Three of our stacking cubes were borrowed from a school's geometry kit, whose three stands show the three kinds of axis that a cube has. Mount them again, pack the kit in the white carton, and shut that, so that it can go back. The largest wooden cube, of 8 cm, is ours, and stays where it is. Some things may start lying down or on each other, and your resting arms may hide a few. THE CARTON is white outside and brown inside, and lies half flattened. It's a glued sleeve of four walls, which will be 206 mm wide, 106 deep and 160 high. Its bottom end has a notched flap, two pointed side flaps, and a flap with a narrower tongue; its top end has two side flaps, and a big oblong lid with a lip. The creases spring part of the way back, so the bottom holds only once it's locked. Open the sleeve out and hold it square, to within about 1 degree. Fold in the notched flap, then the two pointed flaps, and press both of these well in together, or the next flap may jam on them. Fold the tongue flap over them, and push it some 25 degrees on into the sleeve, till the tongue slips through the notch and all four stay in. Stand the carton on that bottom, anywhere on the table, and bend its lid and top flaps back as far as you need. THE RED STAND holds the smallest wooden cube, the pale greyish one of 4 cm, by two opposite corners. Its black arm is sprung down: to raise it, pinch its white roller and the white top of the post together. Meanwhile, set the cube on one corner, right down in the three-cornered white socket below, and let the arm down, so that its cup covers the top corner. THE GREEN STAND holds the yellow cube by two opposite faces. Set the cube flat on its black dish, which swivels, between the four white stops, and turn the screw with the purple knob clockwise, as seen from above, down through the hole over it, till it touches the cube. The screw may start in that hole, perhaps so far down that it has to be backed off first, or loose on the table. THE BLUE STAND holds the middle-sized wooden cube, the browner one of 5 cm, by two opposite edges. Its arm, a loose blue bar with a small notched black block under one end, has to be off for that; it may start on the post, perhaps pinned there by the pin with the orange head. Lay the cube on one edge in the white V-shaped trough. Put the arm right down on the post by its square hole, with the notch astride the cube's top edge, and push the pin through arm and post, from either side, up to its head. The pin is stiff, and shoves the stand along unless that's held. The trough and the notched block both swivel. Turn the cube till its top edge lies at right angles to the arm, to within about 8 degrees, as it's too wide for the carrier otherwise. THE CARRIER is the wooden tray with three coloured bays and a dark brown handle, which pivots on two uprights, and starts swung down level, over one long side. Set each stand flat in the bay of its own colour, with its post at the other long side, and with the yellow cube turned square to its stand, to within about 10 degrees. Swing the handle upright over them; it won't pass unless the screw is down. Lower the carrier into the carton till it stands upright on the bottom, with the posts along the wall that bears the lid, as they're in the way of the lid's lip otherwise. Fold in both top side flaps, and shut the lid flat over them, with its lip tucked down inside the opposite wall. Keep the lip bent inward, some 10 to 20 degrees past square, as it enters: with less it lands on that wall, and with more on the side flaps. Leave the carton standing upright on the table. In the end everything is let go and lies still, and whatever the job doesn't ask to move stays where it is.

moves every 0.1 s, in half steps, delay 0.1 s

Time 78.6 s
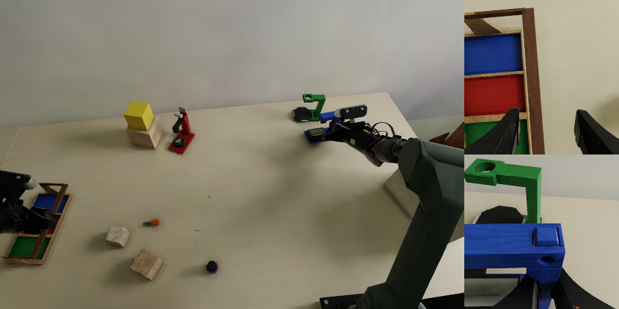C555 R584670399482552583597498522012 L390658311501593536597509476046

R378442494510462501490 L570528508475580530500
R349456486512454501490 L565524509475580532500
R334462474512450503490 L561520511479580534500
R332462468514448503490 L559518511481580537500
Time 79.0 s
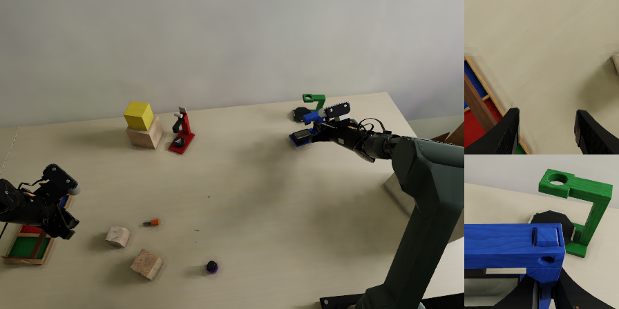C555 R562669395466554577591497542012 L401661312498597523573517434046

R337460459514446503490 L557516513485578537500
R341460451514446503490 L555514515487576539500
R346460439512446505490 L557508519489576539500
R349460431512446505490 L556504523491576539500
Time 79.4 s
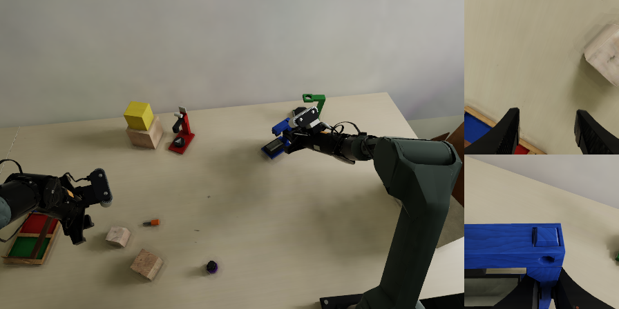C555 R537669386446553565575497566012 L411663314487597520532523408046

R354462424511446507490 L560502525495576540500
R358464416509446507490 L564500527497578542500
R365464407509446509490 L572496530501578542500
R372464401507446509490 L578492530505576543500
